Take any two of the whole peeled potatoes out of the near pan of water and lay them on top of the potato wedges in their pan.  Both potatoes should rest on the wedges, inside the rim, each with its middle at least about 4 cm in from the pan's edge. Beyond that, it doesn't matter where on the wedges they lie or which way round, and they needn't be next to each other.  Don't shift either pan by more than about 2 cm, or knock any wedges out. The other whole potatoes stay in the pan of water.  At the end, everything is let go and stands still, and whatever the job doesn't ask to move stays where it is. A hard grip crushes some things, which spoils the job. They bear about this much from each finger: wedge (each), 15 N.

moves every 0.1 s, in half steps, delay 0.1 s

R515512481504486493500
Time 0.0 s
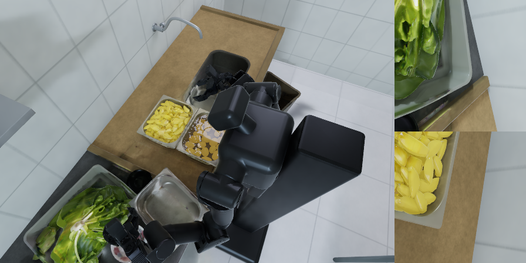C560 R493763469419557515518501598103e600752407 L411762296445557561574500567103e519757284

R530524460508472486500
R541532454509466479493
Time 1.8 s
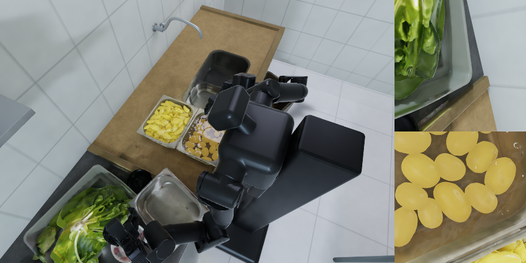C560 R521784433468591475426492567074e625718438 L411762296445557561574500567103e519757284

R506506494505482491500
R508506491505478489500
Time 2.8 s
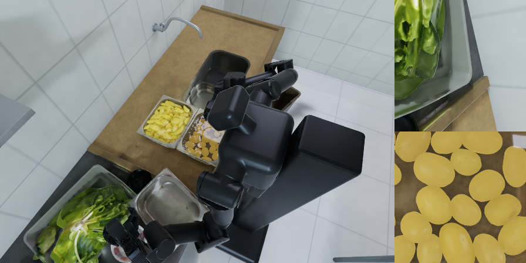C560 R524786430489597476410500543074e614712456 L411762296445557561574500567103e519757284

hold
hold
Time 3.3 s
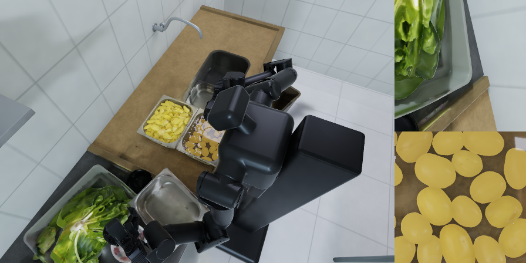C560 R523787429489597477409500541074e611712458 L411762296445557561574500567103e519757284

R477520472504480498500
R474518472506478500500
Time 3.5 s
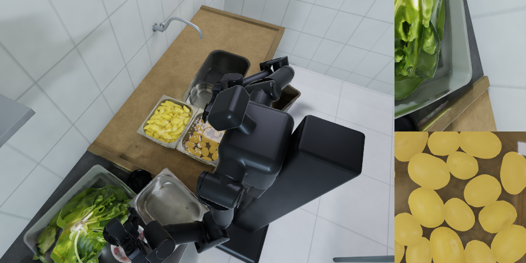C560 R522789425492597477406500535074e607712461 L411762296445557561574500567103e519757284

R464524465504480501500
R460528458503484500500
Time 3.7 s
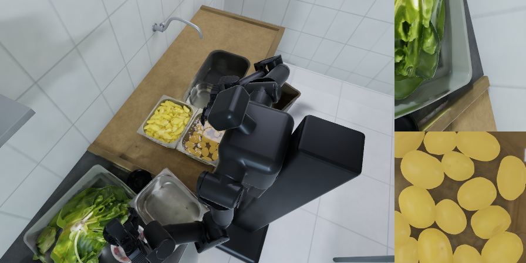C560 R519791423494597478404500528074e601715463 L411762296445557561574500567103e519757284

R457526456501488501500
R465518464500492503500
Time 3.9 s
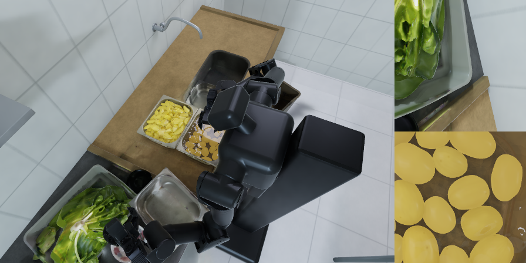C560 R515794418495598479403500523074e596721462 L411762296445557561574500567103e519757284

R477512475501488501500
R484510482503482500500
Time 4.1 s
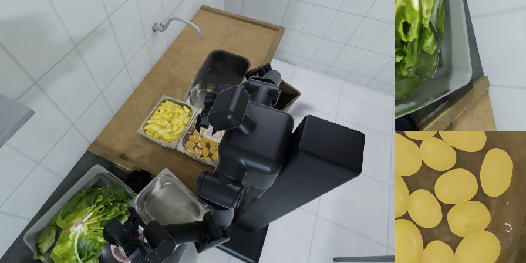C560 R513796416495598479402499520074e593724461 L411762296445557561574500567103e519757284

R484510482503480500495
R484510485506480500495
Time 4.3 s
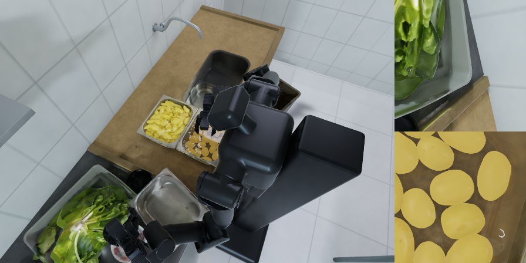C560 R512797414497598480401500513073e590726460 L411762296445557561574500567103e519757284

R487506490503488500500
R488506489501488501500
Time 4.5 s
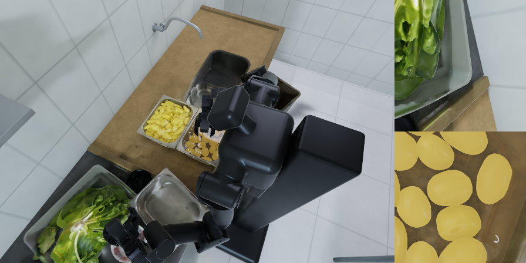C560 R511797413498598482400500508070e588728460 L411762296445557561574500567103e519757284

R490506490503486500500
R491506489503488500500
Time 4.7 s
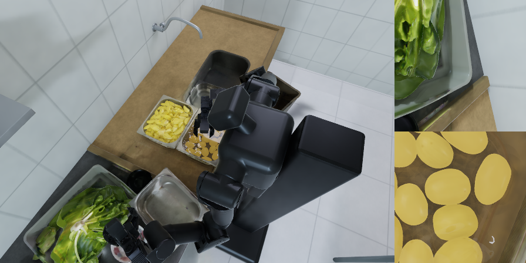C560 R511798412500598482400500502070e587729460 L411762296445557561574500567103e519757284

R491502495501494501500e485496507
R494504494500492500500e485494510
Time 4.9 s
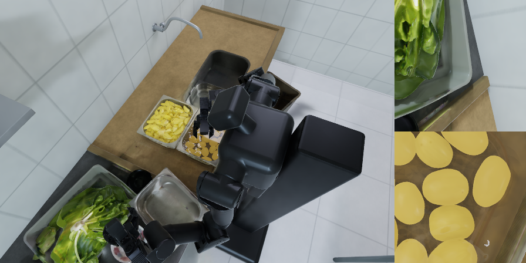C560 R510798411500598483400500500070e585729460 L411762296445557561574500567103e519757284

R493504496503490500500
R493506493503490500500
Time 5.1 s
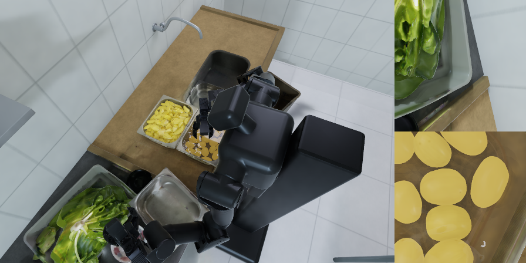C560 R509799411501599484400500497070e584729461 L411762296445557561574500567103e519757284

R493504490501490501500
R493502496500494500500
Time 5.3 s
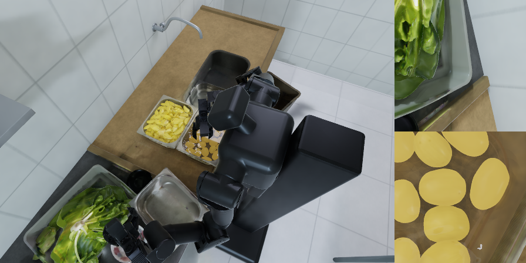C560 R509799410501599484400500493070e583729460 L411762296445557561574500567103e519757284

R496500499e490496504
hold
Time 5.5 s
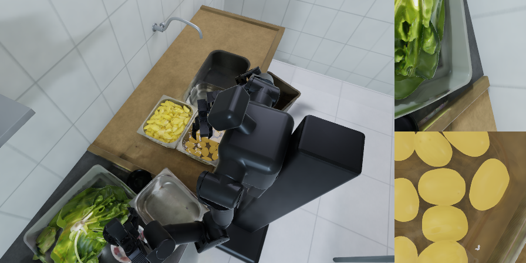C560 R509799410501599484400500492070e582729461 L411762296445557561574500567103e519757284

hold
hold
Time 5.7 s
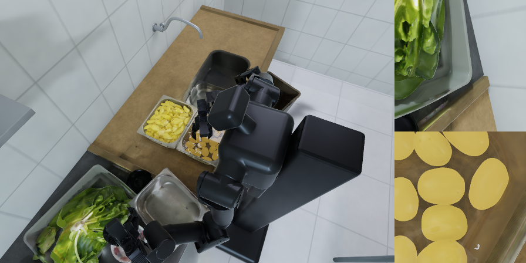C560 R508799410501599484400500492070e582729461 L411762296445557561574500567103e519757284

hold
R498524490501500501494
R498550484501500501494
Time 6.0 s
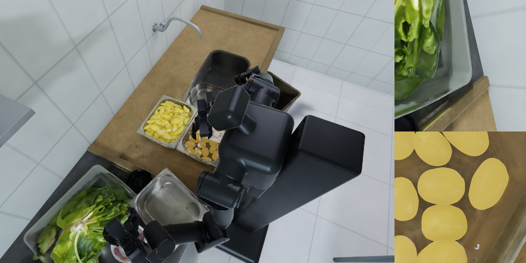C560 R508801410500599485400499492068e581730460 L411762296445557561574500567103e519757284

R505560480499500499493
R505550489
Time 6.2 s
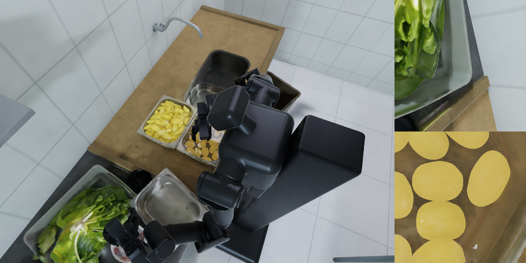C560 R508807408500599485400499493064e581732459 L411762296445557561574500567103e519757284

R504540493
R503526494
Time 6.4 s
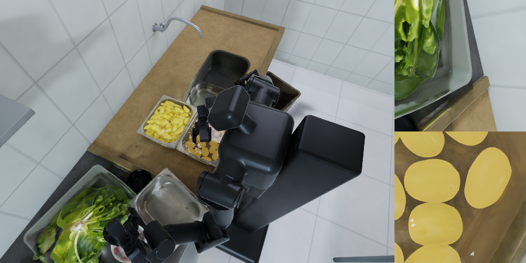C560 R508810408500599484400499493062e581733458 L411762296445557561574500567103e519757284

R501522493
R500522494
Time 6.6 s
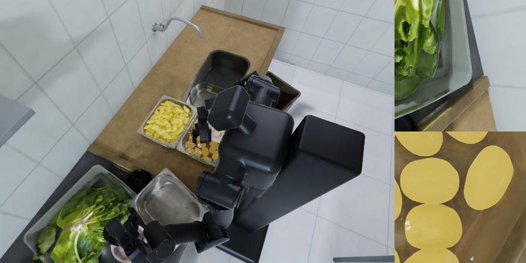C560 R508812407500599484400499493062e581734457 L411762296445557561574500567103e519757284

R503520494
R503516494
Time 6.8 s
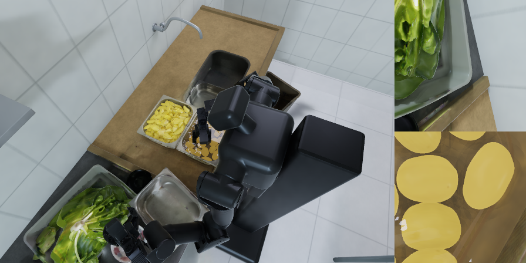C560 R508814407501599484400499493062e581734457 L411762296445557561574500567103e519757284

R501514496
R501514496
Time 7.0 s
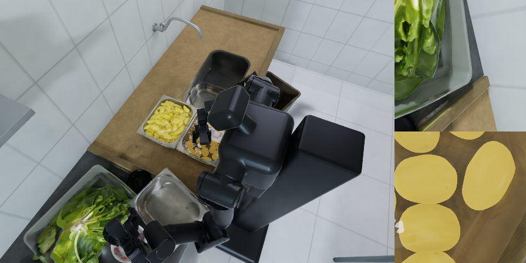C560 R508816407500599484400499493062e581735456 L411762296445557561574500567103e519757284

R501514496
R501512496
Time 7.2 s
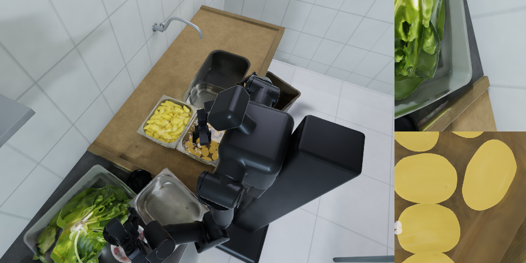C560 R508817407501599484400499493062e581735456 L411762296445557561574500567103e519757284

R501508496500498500494
R500506497500498500494
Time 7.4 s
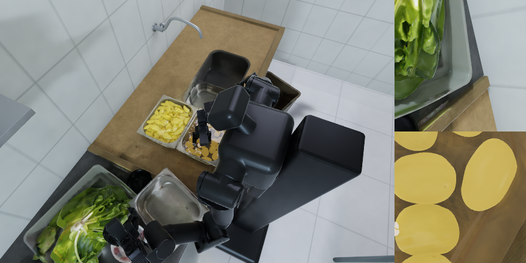C560 R508817406501599484400499492061e581735456 L411762296445557561574500567103e519757284

R500504497500500500488
R500502500500500500488
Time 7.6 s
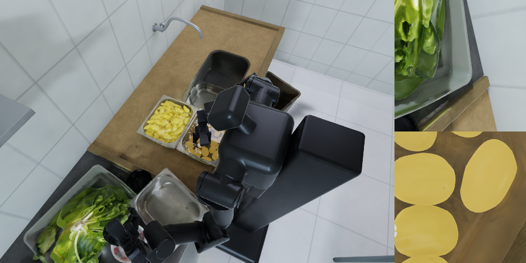C560 R508818406501599485400499492055e581735456 L411762296445557561574500567103e519757284

R501502499500500500488
R501502499500500500488
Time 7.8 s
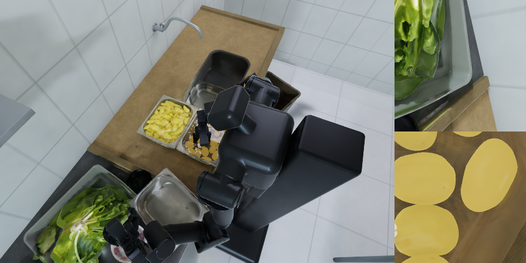C560 R508818406501599485400499492052e581735456 L411762296445557561574500567103e519757284

R500502497500500500494
R500490500500500500494
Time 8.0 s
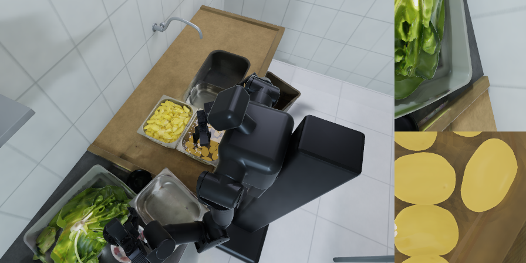C560 R508818406501599485400499492051e581735456 L411762296445557561574500567103e519757284

R500478503500500500494
R499458507500500500504
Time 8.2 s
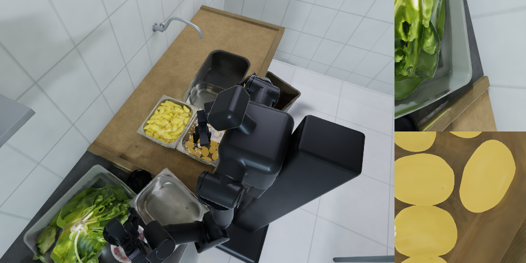C560 R509816406501599484400500492051e581735456 L411762296445557561574500567103e519757284

R497448511
R490438513
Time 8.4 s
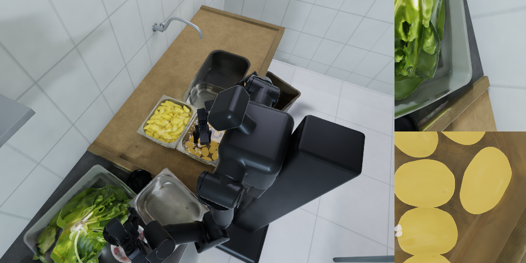C560 R509811407501599484400500492051e581733457 L411762296445557561574500567103e519757284

R490434513
R482434516499504501500
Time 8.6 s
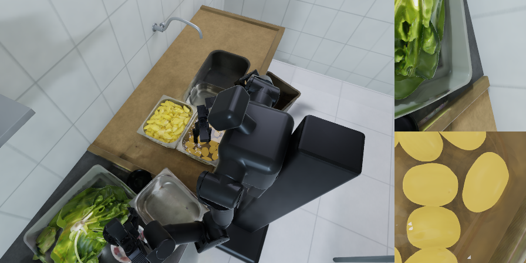C560 R508805408502599484400500492051e581732459 L411762296445557561574500567103e519757284

R476436519497508503500
R464442523497512503500
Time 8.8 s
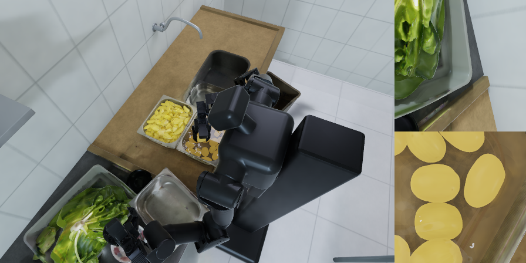C560 R507799409501599483400500495051e580730460 L411762296445557561574500567103e519757284

R458448526497512503500
R445456525497510503500e462486516
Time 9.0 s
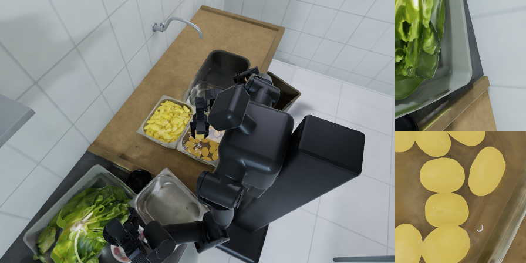C560 R503793412500598482400500499051e578729461 L411762296445557561574500567103e519757284

R441464527497510503500e456486516
R434474531500510503500
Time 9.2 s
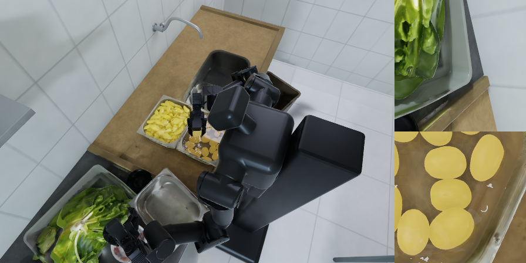C560 R498790414499598480400500502051e574728462 L411762296445557561574500567103e519757284

R434484528499512501500
R431490526496512502500
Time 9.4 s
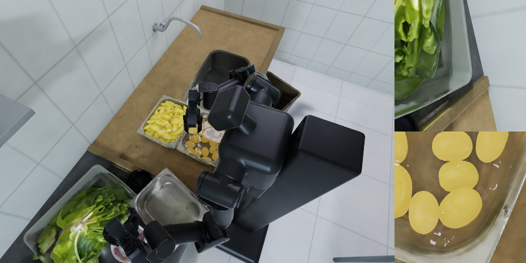C560 R492789417498598480400500506051e570729463 L411762296445557561574500567103e519757284

R431494526497512503500e455492504
R431496526497510503500e451488505
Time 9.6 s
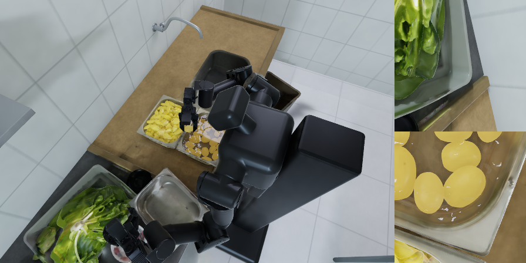C560 R485788419497598478401499510051e566728463 L411762296445557561574500567103e519757284

R433496527499510501500
R433498524499510501500
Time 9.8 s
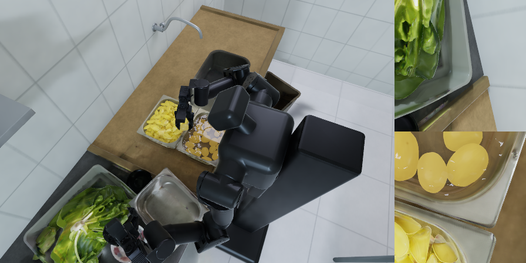C560 R479788422496597478401499514051e561728462 L411762296445557561574500567103e519757284

R433498521496510502500
R434498523496510502500
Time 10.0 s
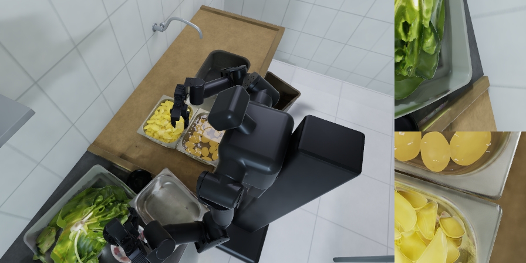C560 R473788424495597477401499517051e557729461 L411762296445557561574500567103e519757284

R433498524496512502500e452486498
R430500524496510502500e448484497
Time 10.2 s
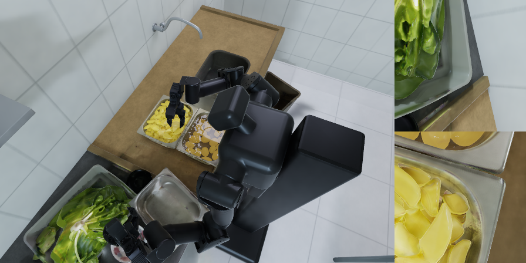C560 R466789426494597475402499521051e553728461 L411762296445557561574500567103e519757284

R430502530500508500500
R438504521
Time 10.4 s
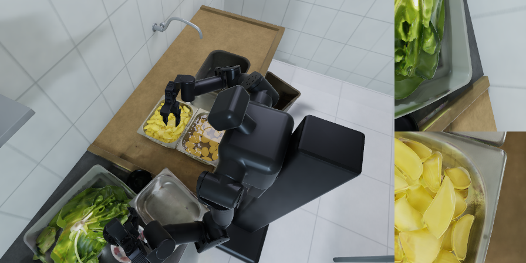C560 R459789429493597475403499524051e548727460 L411762296445557561574500567103e519757284

R454502514499504501500
R469502509499506501500
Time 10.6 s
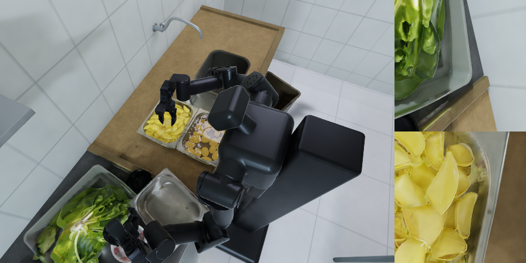C560 R455789431492597475403499525051e544727459 L411762296445557561574500567103e519757284

R476504508497510500500
R477504506496510502500
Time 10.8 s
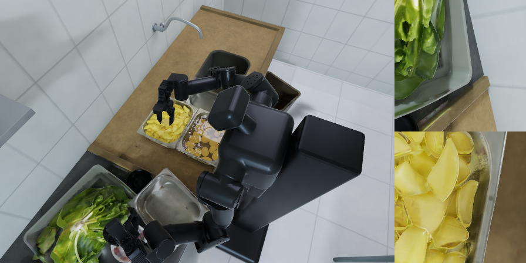C560 R452790431492596475404499528051e542727458 L411762296445557561574500567103e519757284

R476506508496512502500e487492499
R480506506496510502500e487492499
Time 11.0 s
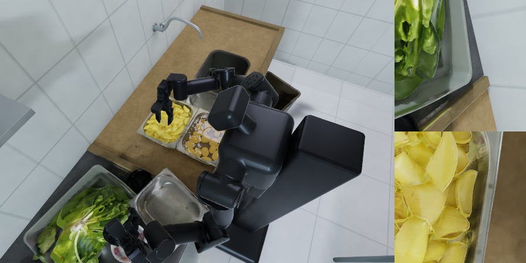C560 R450791432490596473405499532051e541726457 L411762296445557561574500567103e519757284

R485504507497508500500
R487504505497506500500
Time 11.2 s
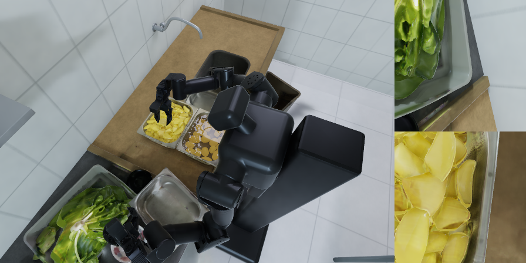C560 R449791433489596473406499535051e540726457 L411762296445557561574500567103e519757284

R490502502
R490502502500504500500
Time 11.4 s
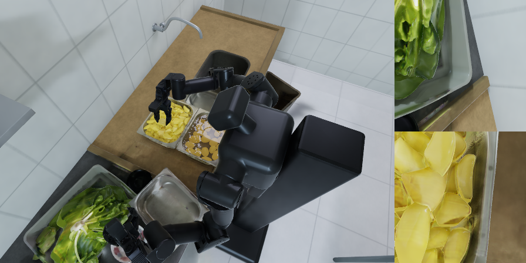C560 R448792433489595472407500536051e540726457 L411762296445557561574500567103e519757284

R487502502499506501500
R487504502499506501500
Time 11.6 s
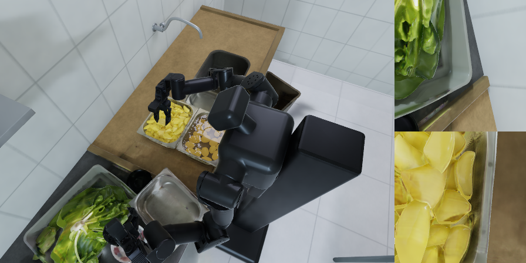C560 R447792433488595472407499538051e539726456 L411762296445557561574500567103e519757284

R492504503497506500500
R494504500
